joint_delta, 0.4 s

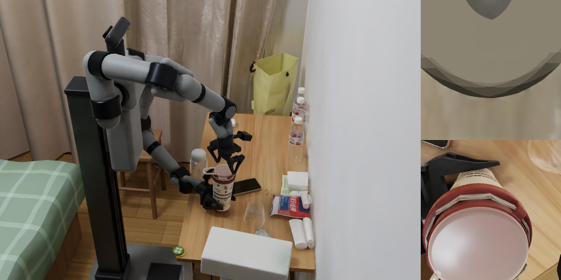R joints -99 24 -109 -89 110 48 6, 376 -102 225, 4 -1 -100, 69 -72 4, 89. L joints 26 9 -33 -88 -15 -25 -2, 384 -113 59, 81 -59 0, -59 -81 1, 68. Camera 474 -1535 1319, -9 82 -56, 99 11 0

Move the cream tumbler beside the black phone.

R496496492500504496494501 L500501503500500501500460
